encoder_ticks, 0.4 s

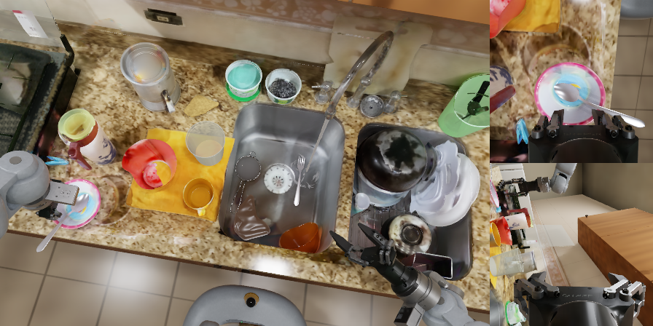R joints -40 -6 -44 123 -37 28 58, 319 -156 493, 45 85 28, 6 -34 94, 101. L joints 56 32 5 -114 -16 14 60, 293 542 339, 4 20 -98, -100 -2 -4, 47. Camera 162 33 1265, 33 5 -94, 16 -99 0
1591,1980,1542,3449,1625,2366,2707,101,2684,2412,2109,747,1862,2206,2731,47

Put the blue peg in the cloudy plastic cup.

1591,1980,1542,3449,1625,2366,2707,102,2831,2400,2004,896,1824,2105,2751,48
